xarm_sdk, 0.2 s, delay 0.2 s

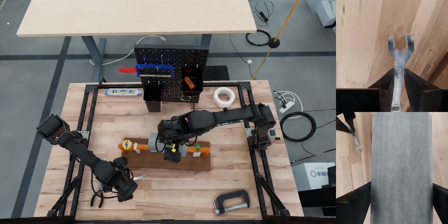R -54 -12 209, 3 41 -91, 98 -18 -5, 66. L -180 182 45, 5 -17 -98, 97 24 1, 12. Camera -314 -31 1029, 45 2 -89, 0 -100 -3
right.set_servo_cartesian([-54.4, -12.5, 208.9, -176.8, -24.3, 78.2])
right.set_gripper_position(701)
left.set_servo_cartesian([-179.7, 182.3, 45.3, 179.6, 9.9, 103.9])
left.set_gripper_position(123)

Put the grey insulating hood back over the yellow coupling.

right.set_servo_cartesian([-47.9, 4.3, 189.4, -179.5, -22.4, 84.5])
right.set_gripper_position(554)
left.set_servo_cartesian([-179.7, 182.3, 45.3, 179.6, 9.9, 104.0])
left.set_gripper_position(0)
